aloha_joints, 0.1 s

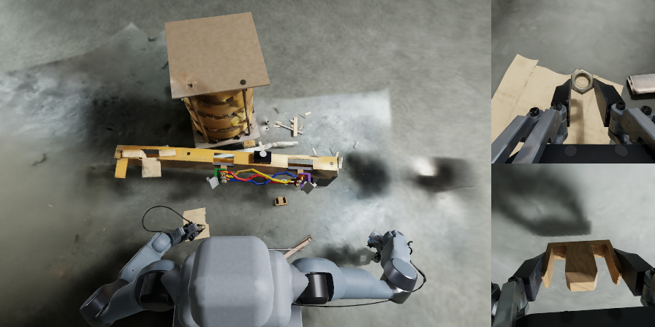R joints -69 22 -10 44 8 -8 -42, 78 -768 49, -19 -19 -96, 72 -70 0, 72. L joints 87 -42 -5 -89 -7 0 26, 247 206 50, 34 -54 -77, -86 -50 -2, 25. Camera 57 -22 1546, 36 -2 -93, -2 -100 1
[1.521, -0.737, -0.090, -1.552, -0.117, 0.005, 0.448, 0.24, -1.207, 0.380, -0.180, 0.772, 0.132, -0.136, -0.732, 0.71]

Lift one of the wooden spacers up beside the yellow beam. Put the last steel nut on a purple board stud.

[1.529, -0.755, -0.059, -1.659, -0.015, 0.054, 0.367, 0.11, -1.207, 0.380, -0.180, 0.772, 0.132, -0.136, -0.732, 0.58]
